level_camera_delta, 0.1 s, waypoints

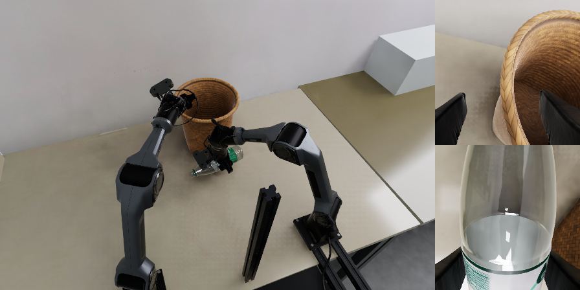R 13 887 706, 2 95 30, -50 -25 83, 65. L -152 687 795, -12 67 73, 85 -31 42, 65. Camera 948, 0 75 67, 100 -1 0

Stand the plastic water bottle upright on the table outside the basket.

R500494499500499501492 L500500500500500500499
